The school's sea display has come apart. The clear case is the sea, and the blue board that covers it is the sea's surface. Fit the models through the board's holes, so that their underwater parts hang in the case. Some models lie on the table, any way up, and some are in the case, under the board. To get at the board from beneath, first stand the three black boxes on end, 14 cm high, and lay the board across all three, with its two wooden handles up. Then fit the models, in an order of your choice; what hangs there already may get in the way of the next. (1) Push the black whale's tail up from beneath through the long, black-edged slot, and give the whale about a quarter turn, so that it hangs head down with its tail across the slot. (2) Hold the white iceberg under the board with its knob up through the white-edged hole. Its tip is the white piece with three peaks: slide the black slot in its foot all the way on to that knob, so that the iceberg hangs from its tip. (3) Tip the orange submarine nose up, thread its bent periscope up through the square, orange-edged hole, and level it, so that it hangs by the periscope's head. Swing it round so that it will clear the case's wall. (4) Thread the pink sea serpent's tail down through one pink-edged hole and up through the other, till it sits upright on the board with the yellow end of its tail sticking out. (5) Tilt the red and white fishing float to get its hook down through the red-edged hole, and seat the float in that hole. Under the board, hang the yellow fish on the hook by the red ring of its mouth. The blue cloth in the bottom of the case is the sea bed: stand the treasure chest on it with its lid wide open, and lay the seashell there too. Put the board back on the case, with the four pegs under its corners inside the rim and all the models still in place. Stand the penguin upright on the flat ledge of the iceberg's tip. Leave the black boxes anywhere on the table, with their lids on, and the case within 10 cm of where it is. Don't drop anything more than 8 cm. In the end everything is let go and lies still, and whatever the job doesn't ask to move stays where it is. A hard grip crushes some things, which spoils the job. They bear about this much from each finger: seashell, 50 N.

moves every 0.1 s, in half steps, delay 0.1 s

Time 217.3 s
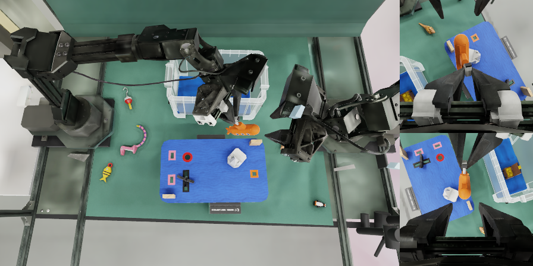C572 R535631293446582519532499595043 L518636298548578460454483413008

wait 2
R488518502
R477536502
R481536505
R481542507499502498500
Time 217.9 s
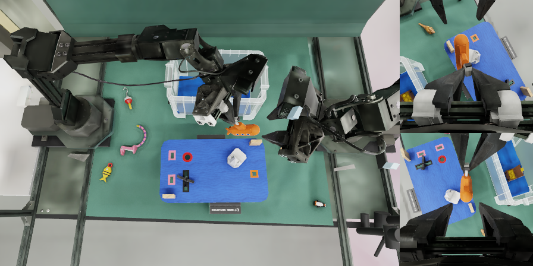C572 R533633293444581518532501595043 L518636298548578460454483413008

R481544505
R479546508
R484540508
R488536507
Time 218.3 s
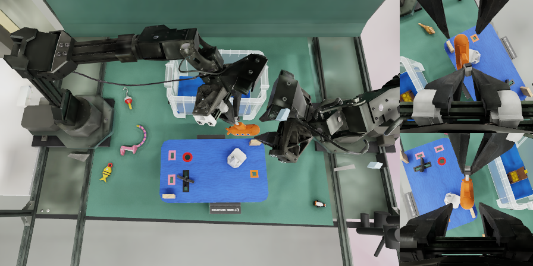C572 R530638293444581517531502595043 L518636298548578460454483413008

R489532504
R489532504
R490530506
R491530505
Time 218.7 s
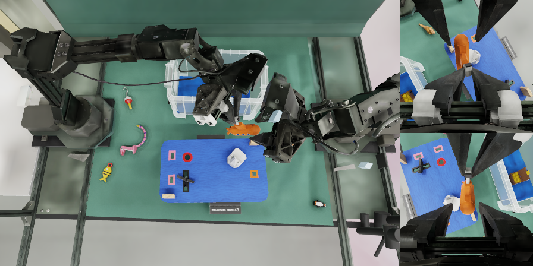C572 R528640294444581517531502595043 L518636298548578460454483413008

R492530507
R494524507
R498520505
R500516504
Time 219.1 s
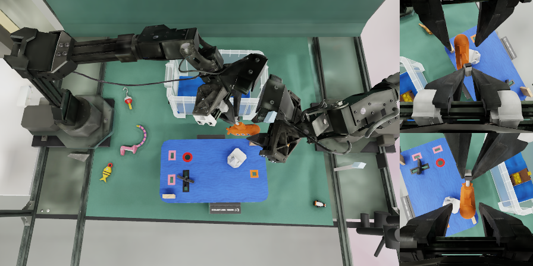C572 R527642294444581517531502595043 L518636298548578460454483413008

R500516504
R501516502
R500516504
R501512502
R501508502
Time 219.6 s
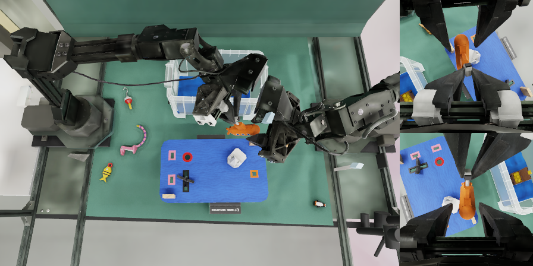C572 R527644294445581518532501595043 L518636298548578460454483413008

R501504502
hold
hold
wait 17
R500500500500498500460
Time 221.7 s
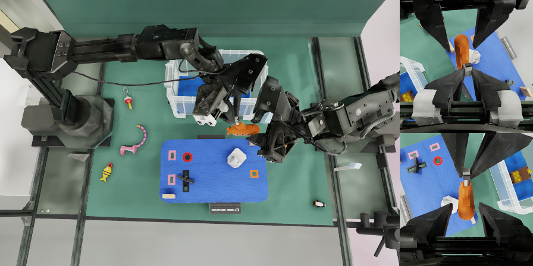C572 R527644295445582518532501595036 L518636298548578460454483413008

R500500500500500500460
R500500500500500500472
R500500500500500500475
R500500500498500501475
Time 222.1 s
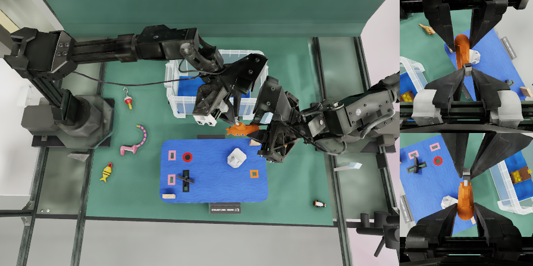C572 R527644295445582518532501595026 L518636298548578460454483413009

R500500500500500500475
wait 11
L499500498500500500516
L500498500500500500516
L500500500500500500512
hold
hold
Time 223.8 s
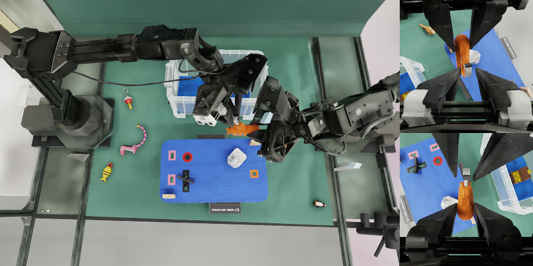C572 R527644295445582518532501595026 L518636298548578460454483413023

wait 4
L488482509
L479466519
L468446527
L465436537
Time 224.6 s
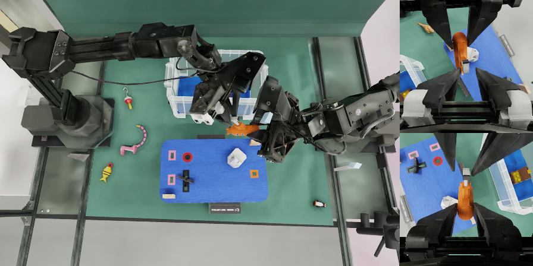C572 R527644295445582518532501595026 L515632299547579460453483413023

L477452528
L489476515
L496494506
L498496505
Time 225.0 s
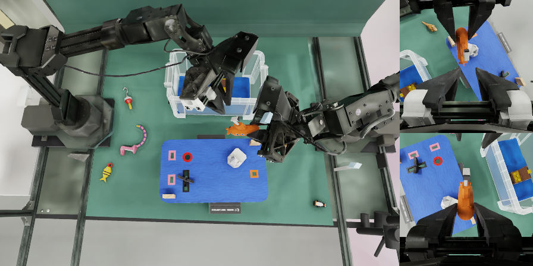C572 R527644295445582518532501595026 L512627302548578460454484413023

L500496504
L500498504
L500498504
L500498506
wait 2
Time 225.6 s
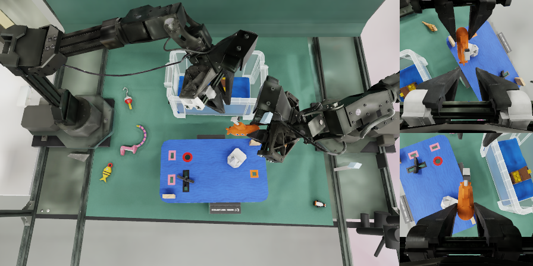C572 R527644295445582518532501595026 L512626303548578460454483413023

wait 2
R520510490497494493490 L477496496501498504500
R541520478497490486490 L454494492503494507500
R561524470495486481490 L431498488504492511500
R572524466493484477490 L419510484507492512500
